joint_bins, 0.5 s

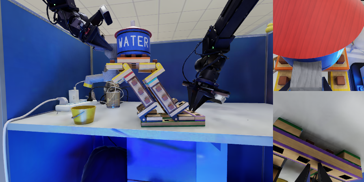R joints 2 116 85 -57 -26 61, 381 -213 46, -1 44 -90, -86 -46 -22, 9. L joints -16 108 105 -63 52 63, 376 67 249, 2 -83 -56, -100 -2 0, 30. Camera -54 -23 124, 100 1 -4, 1 -100 -1

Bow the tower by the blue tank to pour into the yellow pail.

128 129 129 127 128 128 27 102 138 144 147 113 92 47
